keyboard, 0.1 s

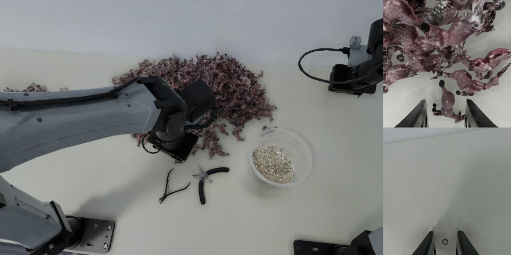R 402 534 357, 7 93 35, 98 0 -21, 20. L -66 526 164, -1 100 -2, 87 0 -49, 34. Camera 548, -4 91 40, 100 5 0

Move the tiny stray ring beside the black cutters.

R> x2 L> a1 f3 s1 x1
